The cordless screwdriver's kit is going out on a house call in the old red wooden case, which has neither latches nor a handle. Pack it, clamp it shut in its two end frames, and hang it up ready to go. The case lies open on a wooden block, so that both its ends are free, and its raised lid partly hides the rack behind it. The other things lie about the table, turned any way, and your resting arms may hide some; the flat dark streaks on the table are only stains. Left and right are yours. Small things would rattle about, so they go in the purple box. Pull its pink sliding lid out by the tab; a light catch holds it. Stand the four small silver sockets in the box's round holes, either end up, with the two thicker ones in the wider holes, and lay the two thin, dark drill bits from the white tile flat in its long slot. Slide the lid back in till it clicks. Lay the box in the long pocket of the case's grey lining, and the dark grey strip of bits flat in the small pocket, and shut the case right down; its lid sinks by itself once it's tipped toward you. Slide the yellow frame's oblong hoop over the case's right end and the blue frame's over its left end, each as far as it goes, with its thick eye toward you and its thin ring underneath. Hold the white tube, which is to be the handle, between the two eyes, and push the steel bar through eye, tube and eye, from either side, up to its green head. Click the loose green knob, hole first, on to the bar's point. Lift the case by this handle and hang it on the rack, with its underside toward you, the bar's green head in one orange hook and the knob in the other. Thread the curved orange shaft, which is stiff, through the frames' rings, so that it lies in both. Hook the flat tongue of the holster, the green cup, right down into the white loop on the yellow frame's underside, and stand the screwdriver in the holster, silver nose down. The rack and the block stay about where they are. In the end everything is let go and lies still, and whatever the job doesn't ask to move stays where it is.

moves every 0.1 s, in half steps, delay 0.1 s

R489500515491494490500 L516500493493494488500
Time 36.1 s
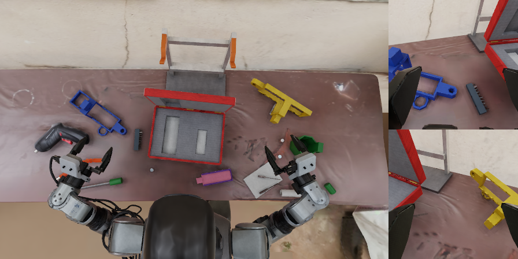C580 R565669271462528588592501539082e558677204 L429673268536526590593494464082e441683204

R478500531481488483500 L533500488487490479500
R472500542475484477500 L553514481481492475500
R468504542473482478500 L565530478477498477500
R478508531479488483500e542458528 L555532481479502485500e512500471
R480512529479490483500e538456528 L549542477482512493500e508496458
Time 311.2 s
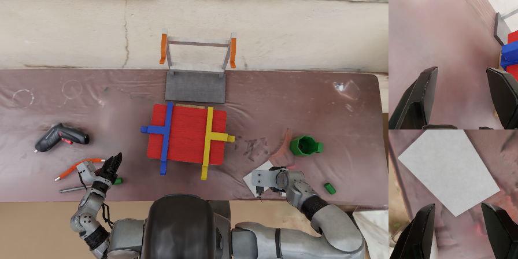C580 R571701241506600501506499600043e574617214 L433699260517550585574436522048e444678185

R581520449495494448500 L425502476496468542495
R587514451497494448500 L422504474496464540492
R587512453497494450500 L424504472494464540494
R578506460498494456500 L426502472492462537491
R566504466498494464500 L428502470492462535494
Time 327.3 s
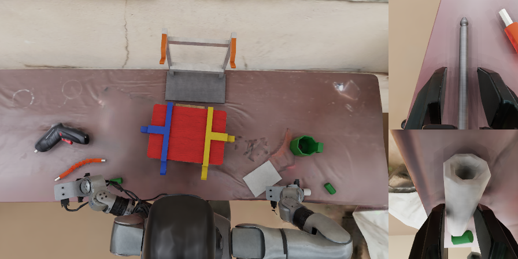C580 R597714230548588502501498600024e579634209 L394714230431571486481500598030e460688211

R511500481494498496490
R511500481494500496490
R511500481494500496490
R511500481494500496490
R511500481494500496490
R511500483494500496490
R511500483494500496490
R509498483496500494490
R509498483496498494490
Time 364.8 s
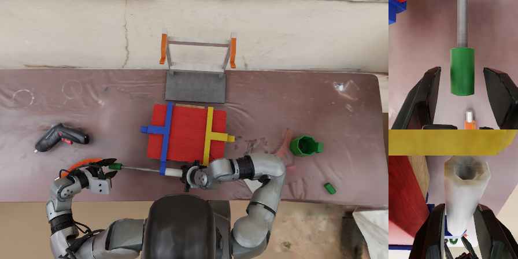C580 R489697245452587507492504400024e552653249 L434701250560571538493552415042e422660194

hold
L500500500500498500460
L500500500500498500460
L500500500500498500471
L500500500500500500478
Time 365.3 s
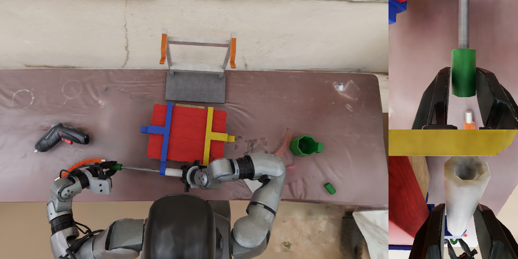C580 R489697245452587507492504400024e552653249 L434701250560570538493552415023e422660193

L500500500500500500478
L500500500500500500478
L500500500
L500500502
L500500502
L500500500
L508494502500502504490
R500502500 L518488501502502508490
L526484503503504510490
L528484502503504512490
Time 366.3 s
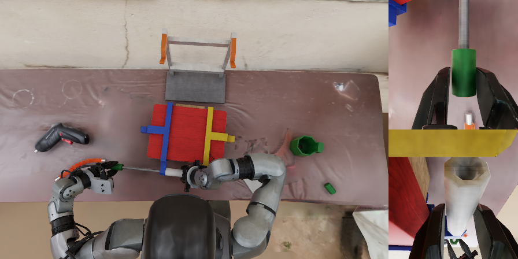C580 R489697245452587507492504400024e552653249 L436701250558572538493551414023e422659192

L532488502503504510490
L534490500502502508490
L538494498
L542496496
L530498496
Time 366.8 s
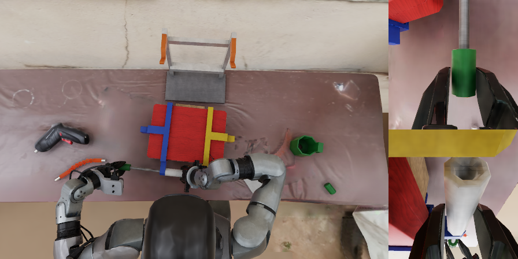C580 R489697244452587507492503400024e552653249 L443699250555574538489552415023e423659188

L528500496
L526500497
L528500494
L522500497
L518500497
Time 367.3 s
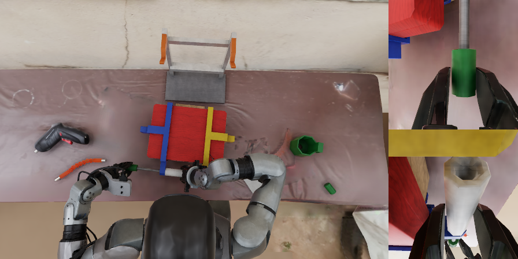C580 R489697245452587507492504400024e552653249 L449698250554575538489552415023e425659187

L518500497
L518502495
L518502495
L518502495
L516500497
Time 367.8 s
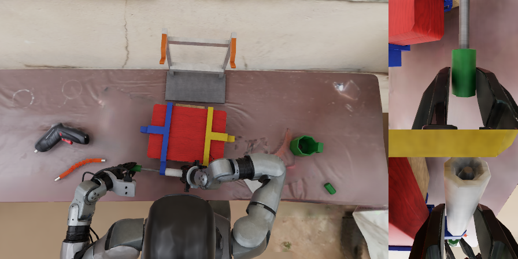C580 R489697245452587507492504400024e552653249 L452698249554574539489552415023e425660186

L510500497
L506500498
L504500498
L504500498
L504500498
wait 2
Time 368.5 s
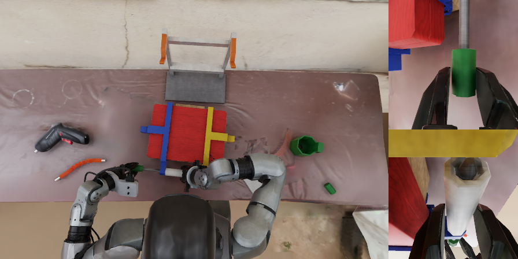C580 R489697245452587507492504400024e552653249 L453698249554575539489552415023e425660186

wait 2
L506500498
L512500497
L514500497
L514502497
L514502497
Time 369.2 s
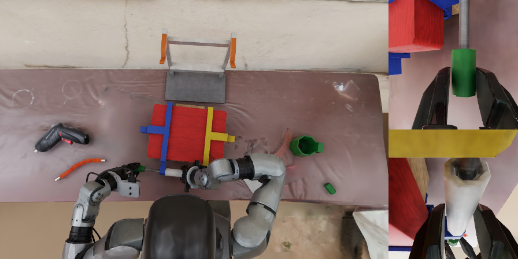C580 R489698244452587507492503400024e552653249 L455698249555574538488552415023e426660185

L516500497
L516500497
L516500497
L516502497
L516500497
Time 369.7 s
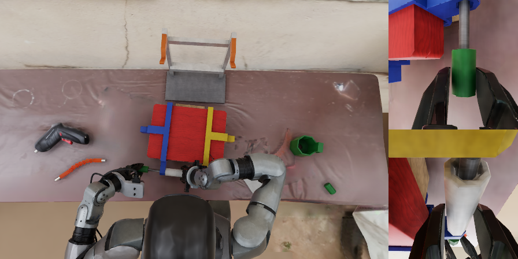C580 R489698245452587507492504400024e552653249 L458698248555574539489552415023e426661185

L516500497
L514500497
L516500499
L516502497
L516502497
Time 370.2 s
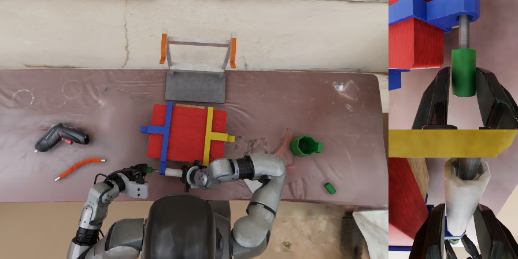C580 R489698245452587507492504400024e552653249 L461698248555574539489552415023e427662185

L516502497
L516500497
L516500497500500498490
L516500497
L518500497
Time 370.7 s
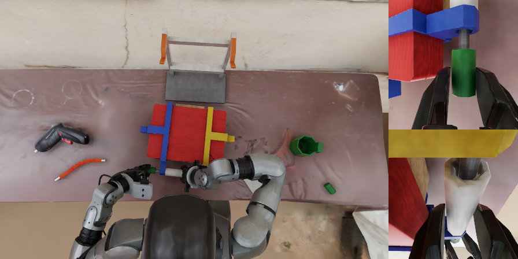C580 R489698245452587507492504400024e552653249 L464698248555574539489552415023e428663185

L518500499
L518500499
L518500497
L516500497
L512500497
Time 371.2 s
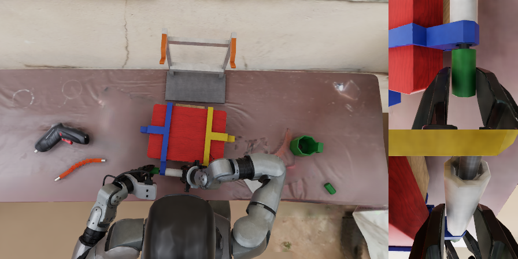C580 R489698245452587507492504400024e552653249 L467698247555574539489552415023e428664185

L506500500e506512502
Le506510502
hold
hold
hold
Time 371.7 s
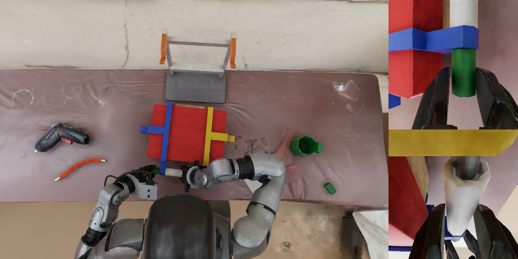C580 R489698245452587507492504400024e552653249 L468698247555574539490552415023e429665185

R498500500500500500516
R500500500500500500516
R500500500500500500513
hold
R502502496
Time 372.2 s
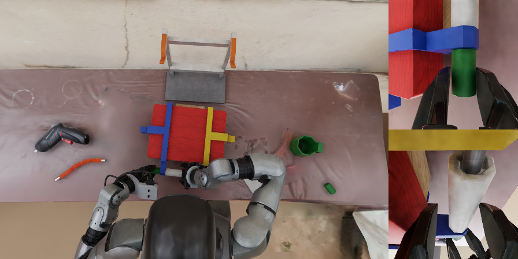C580 R488697245451587508491504400038e552653249 L468698247555574539489552415023e429665185

R502502496
hold
R502502496
R502502496
R518486495498500498500
R536468492496502498500
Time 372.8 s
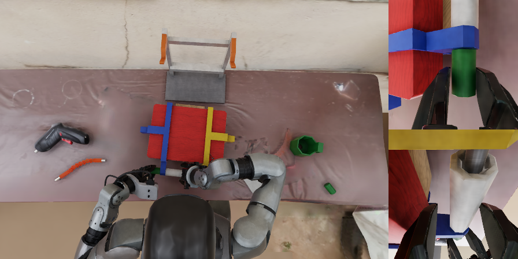C580 R489697245452587509491505401038e553653249 L468698247555574539489552415023e429665185

R529456488488506509500
R513452483483508519500
R491454482478510531500
R479452487478512535500
R472450494478512539500
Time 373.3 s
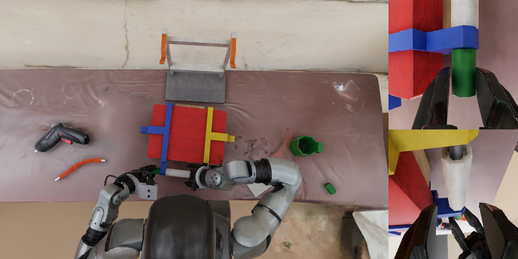C580 R492688243443582504484493402038e561649245 L468698247555574539489552415023e429665185

R474446499480512541500
R476442501480510541500
R476438505482508541500
R478436507482506543500e516518471
R481434511482506543500e512520471
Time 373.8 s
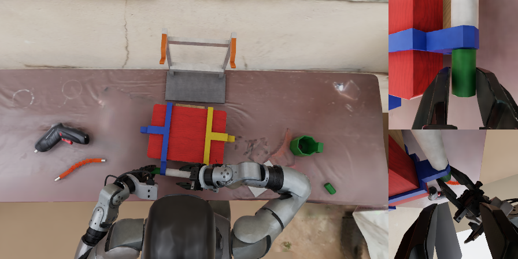C580 R487676242421561497482471406038e567651238 L468698247555574539489552415023e429665185

R485430517484506543500
R485426517484506543500
R489426519482504543500
R491422521482502543500
R495422520480500543500
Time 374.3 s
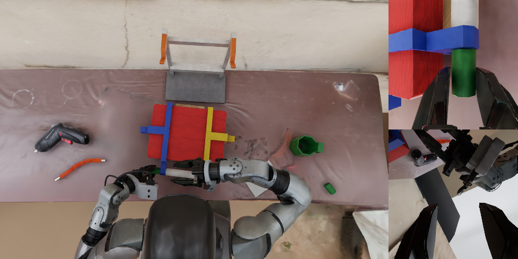C580 R484661246406533495490456411038e569654233 L468698247555574539489552415023e429665185

R499420522481502545500
R503420524481500545500
R507418526483500545500
R514416529483498545500
R518416529483498545500
